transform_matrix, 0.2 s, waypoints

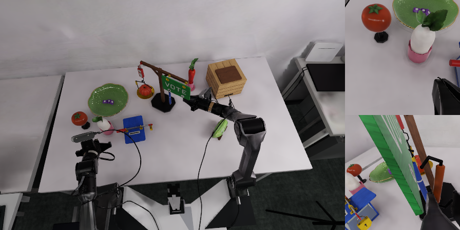R 434 -96 161, 54 83 -15, 74 -55 -38, 21. L 208 343 204, 73 18 -66, 22 -98 -2, 0. Camera -148 1 1034, 49 -1 -87, -7 -100 -3
right matrix: 0.398 0.743 0.539 0.434 -0.099 -0.549 0.830 -0.096 0.912 -0.383 -0.145 0.161; gripper: 0.021
left matrix: 0.648 0.218 0.730 0.208 0.129 -0.976 0.176 0.343 0.751 -0.020 -0.660 0.204; gripper: 0.000

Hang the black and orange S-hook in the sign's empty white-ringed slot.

right matrix: 0.402 0.737 0.543 0.431 -0.097 -0.555 0.826 -0.094 0.911 -0.385 -0.151 0.159; gripper: 0.015
